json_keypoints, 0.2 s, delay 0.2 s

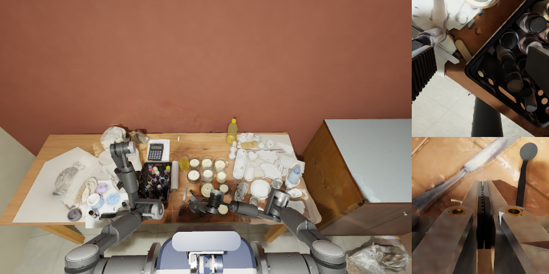R 400 90 49, 43 37 -82, 65 -76 0, 1. L 450 410 172, -7 0 -100, 65 -76 -5, 74. Camera -68 1 1277, 62 -1 -79, -2 -100 0
{"right": {"points": [348.2, 45.8, 147.4, 393.7, 97.9, 48.7, 406.9, 82.2, 48.7]}, "left": {"points": [458.7, 410.5, 292.0, 480.2, 374.6, 170.2, 419.5, 445.7, 174.4]}}

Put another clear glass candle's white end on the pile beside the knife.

{"right": {"points": [368.2, 29.3, 183.0, 403.7, 90.0, 83.1, 433.5, 55.0, 83.0]}, "left": {"points": [460.3, 411.4, 292.8, 482.0, 375.7, 171.0, 421.3, 446.7, 175.3]}}
